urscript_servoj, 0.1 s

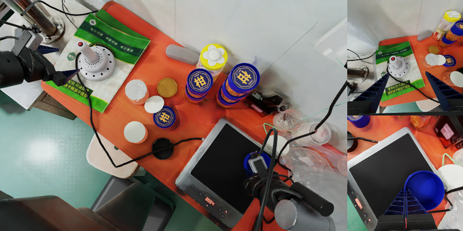R joints -18 -51 1 -95 -67 83 -134, 387 -324 94, 25 36 -90, 82 -58 0, 4. L joints 5 41 40 -129 63 85 97, 371 395 257, 70 -15 -69, -21 -98 0, 103. Camera 293 -59 885, 16 10 -98, 52 -85 0
servoj([-0.3097, -0.8879, 0.0123, -1.6660, -1.1702, 1.4450, -2.3438]) # right
rq_move(244) # right
servoj([0.0818, 0.7231, 0.6926, -2.2528, 1.1027, 1.4921, 1.7008]) # left
rq_move(2) # left

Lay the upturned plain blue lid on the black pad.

servoj([-0.3080, -0.8814, 0.0184, -1.6556, -1.1634, 1.4334, -2.3538]) # right
rq_move(255) # right
rq_move(1) # left
